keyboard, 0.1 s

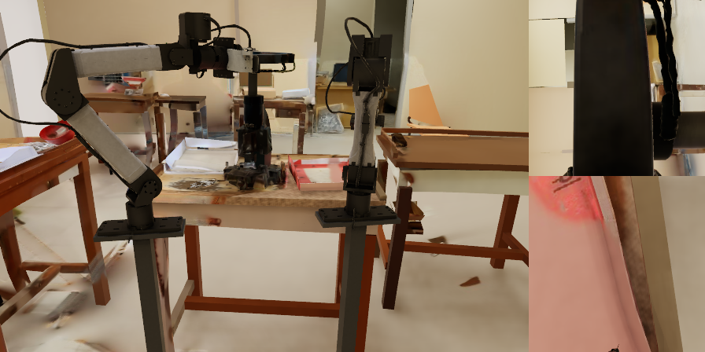R 331 279 1183, 8 96 26, 96 0 -29, 0. L -60 11 1087, 57 3 82, -5 100 0, 25. Camera 413, 0 31 95, 100 0 0

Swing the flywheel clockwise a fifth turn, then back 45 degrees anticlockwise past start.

L> d12 w1 q1 x4
